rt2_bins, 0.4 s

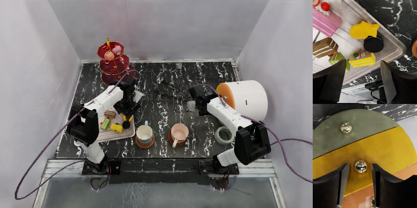R 296 -312 144, 40 -46 -79, 91 11 40, 40. L 271 196 82, 6 2 -100, -62 -78 -6, 59. Camera -168 -4 953, 51 2 -86, 0 -100 -2

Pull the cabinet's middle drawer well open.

0 128 128 129 128 128 128 147 128 128 128 127 127 128 95
